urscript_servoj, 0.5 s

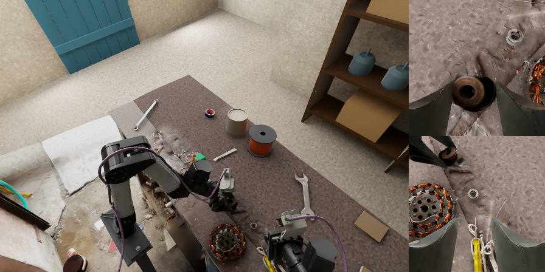R joints 25 82 48 5 -33 -17, 326 -66 139, 44 80 -41, 88 -48 0, 41. L joints -16 99 30 42 31 15, 354 124 32, 60 -71 -38, -77 -64 -1, 51. Camera -4 -133 845, 45 53 -72, 76 -65 0
servoj([0.4372, 1.4382, 0.8322, 0.0947, -0.5698, -0.2893]) # right
rq_move(134) # right
servoj([-0.2871, 1.7270, 0.5287, 0.7408, 0.5333, 0.2587]) # left
rq_move(105) # left

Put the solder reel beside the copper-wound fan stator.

rq_move(132) # right
servoj([-0.3084, 1.7861, 0.4782, 0.8427, 0.5074, 0.2389]) # left
rq_move(202) # left
